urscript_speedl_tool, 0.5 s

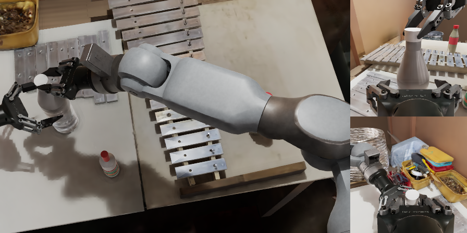R -306 896 448, -84 51 20, 23 0 97, 31. L -305 1005 450, 79 38 48, 52 1 -86, 101. Camera 1153, 0 93 37, 100 0 0

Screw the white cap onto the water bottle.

speedl(in_tool([-0.015, 0.001, 0.010, 0.00, 0.01, -0.01]), a=5) # right
rq_move(255) # right
speedl(in_tool([0.001, 0.000, 0.000, 0.00, 0.00, 0.00]), a=5) # left
rq_move(2) # left
